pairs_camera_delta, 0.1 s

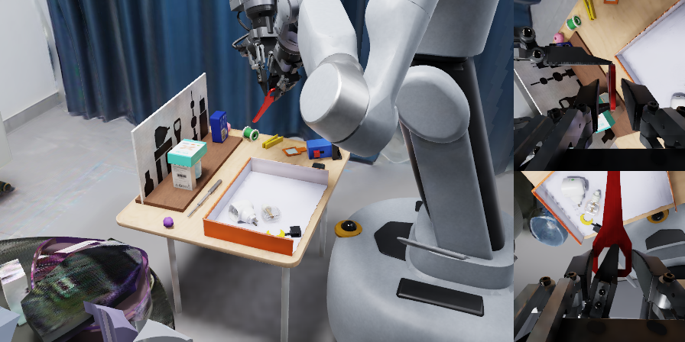R 36 -188 1249, 15 99 6, 79 -15 60, 39. L 40 -181 1245, -20 47 86, 44 83 -35, 25. Camera 756, -1 -86 -51

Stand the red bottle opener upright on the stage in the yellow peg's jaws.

R: position x=+0 y=+0 z=+0 rotation rx=+0.0 ry=+0.1 rz=+0.0 grip=-39 | L: position x=-1 y=+3 z=+6 rotation rx=+0.1 ry=+0.0 rz=-0.1 grip=-1
